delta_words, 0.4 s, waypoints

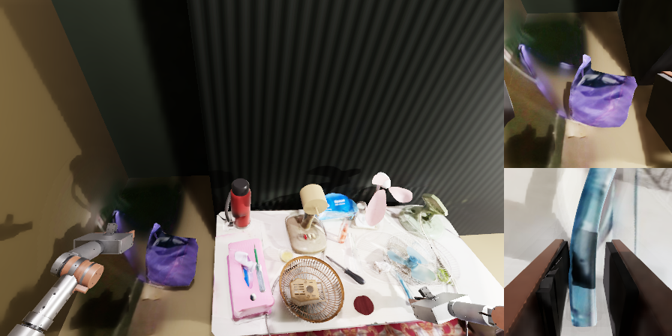R 605 910 330, -14 88 45, 96 1 28, 18. L -466 776 505, -2 67 75, 100 1 2, 72. Base. Camera 939, 1 66 75, 100 -2 0

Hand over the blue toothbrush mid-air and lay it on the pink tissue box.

R left 16 up 58 tipaway 0 close 15 L right 0 B500500500
